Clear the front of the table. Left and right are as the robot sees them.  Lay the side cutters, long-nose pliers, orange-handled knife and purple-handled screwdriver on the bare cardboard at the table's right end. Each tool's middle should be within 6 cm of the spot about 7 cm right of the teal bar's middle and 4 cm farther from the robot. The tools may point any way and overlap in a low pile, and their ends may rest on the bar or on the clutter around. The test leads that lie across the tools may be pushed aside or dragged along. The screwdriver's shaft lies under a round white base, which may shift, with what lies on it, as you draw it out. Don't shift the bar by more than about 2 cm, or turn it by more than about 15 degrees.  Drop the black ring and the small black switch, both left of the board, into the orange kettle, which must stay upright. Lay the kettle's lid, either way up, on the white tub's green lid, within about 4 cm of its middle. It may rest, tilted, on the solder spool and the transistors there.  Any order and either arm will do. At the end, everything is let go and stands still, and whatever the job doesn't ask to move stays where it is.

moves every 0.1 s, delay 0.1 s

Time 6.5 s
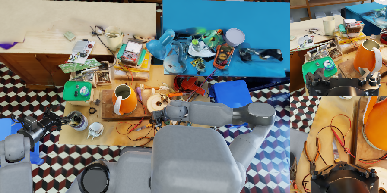C568 R508794323460592502479488597000e622696302 L406736329536559572590500456088e400696187

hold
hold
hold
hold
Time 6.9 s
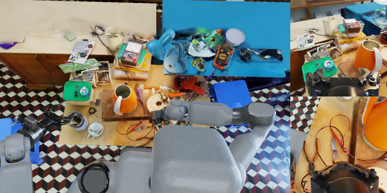C568 R508794323460592503479488597000e622697302 L406736329536559572590500456088e400696187

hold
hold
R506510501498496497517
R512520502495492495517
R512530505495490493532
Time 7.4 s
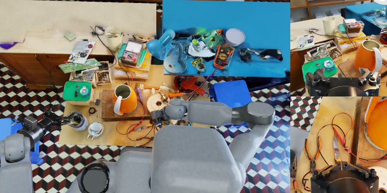C568 R509796322462593499475491596007e620696304 L406736329536559572590500456088e400696187

R512535507495490493522e474494523
R504533503497494496514e478500517
R501529504
R496521499
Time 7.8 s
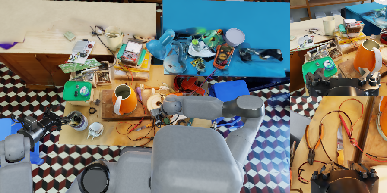C568 R512810324470595490464498593034e612696310 L406736329536559572590500456088e400696187

R496515498
R497509500
R498507499
R499503499500500500466e494493506
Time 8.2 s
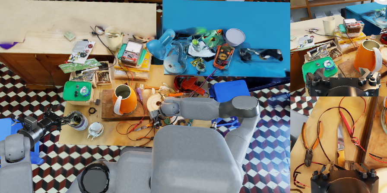C568 R511815324470595490465499594034e610698311 L406736329536559572590500456088e400696187

R499501499500500500466e494490507
R501500501500499499476
R500500501500500500481
R500500501500500500481
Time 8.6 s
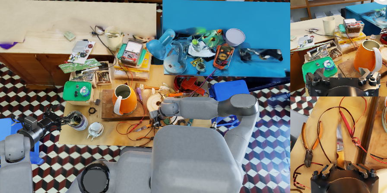C568 R511815323470595490465499593020e609696313 L406736329536559572590500456088e400696187

R500500500500500500481
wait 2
R500487500
R500475500
R499460502501507503490
